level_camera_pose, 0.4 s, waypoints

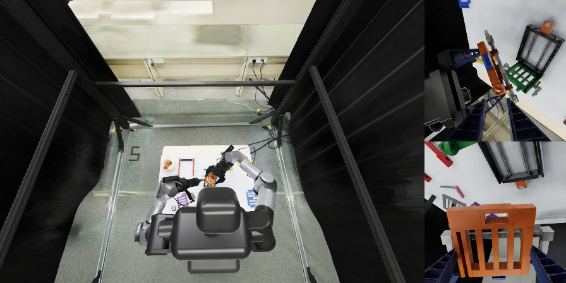R -5 1265 269, -54 77 -34, 78 31 -55, 86. L -67 1213 251, 69 68 24, -70 71 -1, 29. Camera 1440, 1 91 42, 100 -1 0
R499816317446577466578531445086 L483803313569568524430571499029

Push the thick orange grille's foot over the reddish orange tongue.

R498816317446577466578531446045 L485803309567566535440575474029
